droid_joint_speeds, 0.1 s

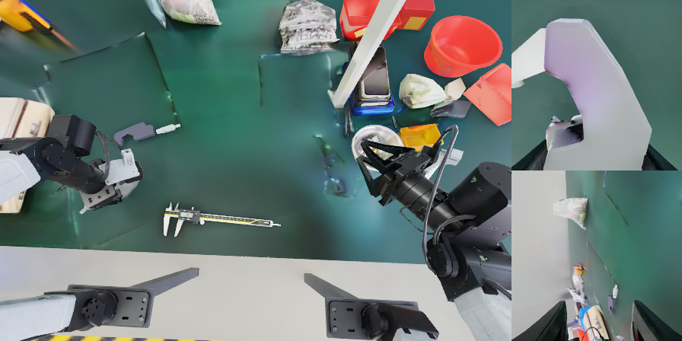R joints -8 60 32 2 -38 76, 327 -249 203, 78 52 -34, -31 -14 -94, 43. L joints 3 95 57 -53 -5 59, 268 338 46, -2 9 -100, -83 -56 -4, 52. Camera 147 -50 624, 31 3 -95, 4 -100 -2

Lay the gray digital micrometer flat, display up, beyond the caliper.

[0.00, 0.00, 0.00, 0.00, 0.00, 0.00, 0.56, 0.03, 0.01, -0.03, 0.03, 0.03, 0.03, 0.88]
